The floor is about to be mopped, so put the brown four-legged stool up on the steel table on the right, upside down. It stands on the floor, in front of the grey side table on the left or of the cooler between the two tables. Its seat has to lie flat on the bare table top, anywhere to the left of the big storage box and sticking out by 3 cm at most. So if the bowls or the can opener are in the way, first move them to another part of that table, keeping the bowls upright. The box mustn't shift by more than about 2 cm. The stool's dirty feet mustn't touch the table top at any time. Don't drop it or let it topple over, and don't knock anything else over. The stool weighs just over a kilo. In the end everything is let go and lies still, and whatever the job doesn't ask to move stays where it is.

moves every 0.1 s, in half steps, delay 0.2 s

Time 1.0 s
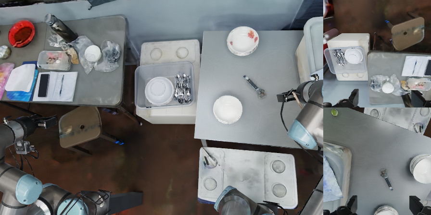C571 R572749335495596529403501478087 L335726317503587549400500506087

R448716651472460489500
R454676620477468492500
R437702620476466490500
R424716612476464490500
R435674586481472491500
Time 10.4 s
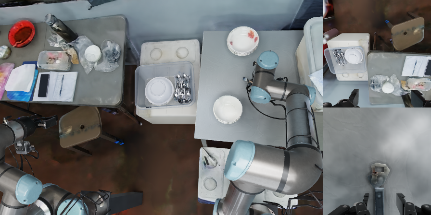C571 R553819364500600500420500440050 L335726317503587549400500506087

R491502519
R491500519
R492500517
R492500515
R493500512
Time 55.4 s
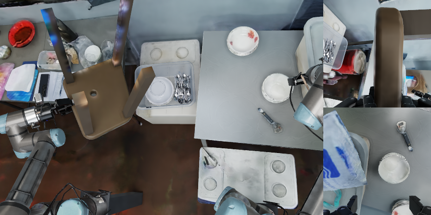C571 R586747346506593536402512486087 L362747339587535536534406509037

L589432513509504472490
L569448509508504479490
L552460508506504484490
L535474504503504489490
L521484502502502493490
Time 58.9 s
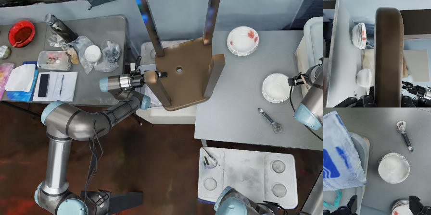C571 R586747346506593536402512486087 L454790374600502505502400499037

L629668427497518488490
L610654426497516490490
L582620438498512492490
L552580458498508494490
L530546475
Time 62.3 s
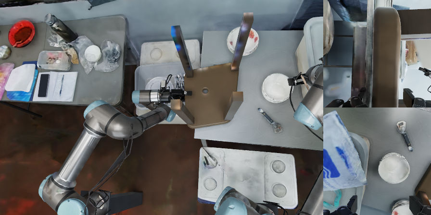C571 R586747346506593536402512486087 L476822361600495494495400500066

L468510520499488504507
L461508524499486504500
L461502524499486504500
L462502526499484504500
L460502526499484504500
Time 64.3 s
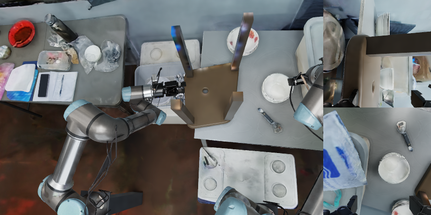C571 R586747346506593536402512486087 L471810369598515510515401502087

L543504498
L543506498
L546506499
L549506498
L551506497
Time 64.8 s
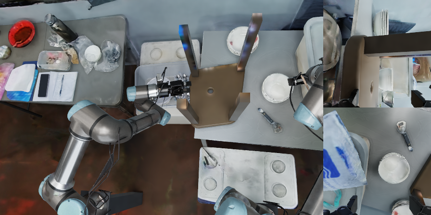C571 R586747346506593536402512486087 L478809368598515510515401501087

L551506497
L551506497
L543506498
L533506499
L525506499
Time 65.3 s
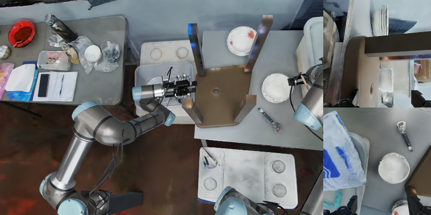C571 R586747346506593536402512486087 L485809368598515510515401501087

L501494498
L480482495
L444458494
L414434492
L391418490
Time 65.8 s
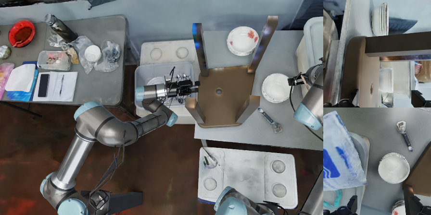C571 R586747346506593536402512486087 L486808367598515510515401502087

L378410488
L404428491
L433450492
L461472495
L480488497
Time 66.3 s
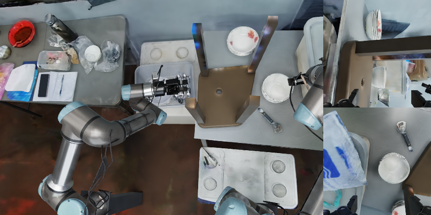C571 R586747346506593536402512486087 L471796366598515510515401502087

L491496498
L496500501
hold
hold
hold
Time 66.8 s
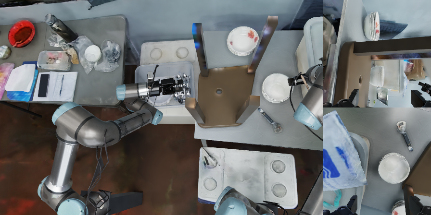C571 R586747346506593536402512486087 L468794366598515510515401502087

L504502501
L504502501
L502502501
L502504499
hold
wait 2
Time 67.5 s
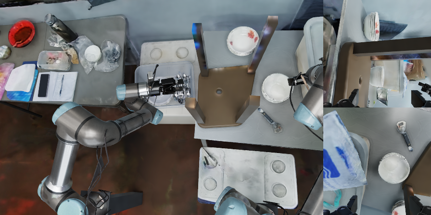C571 R586747346506593536402512486087 L468794366598515510515401502087

hold
hold
hold
hold
hold
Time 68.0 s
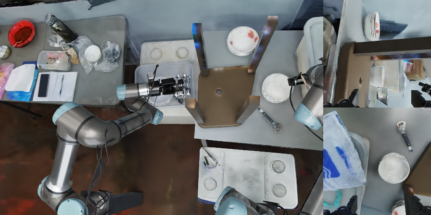C571 R586747346506593536402512486087 L468795366598515510515401502087

done
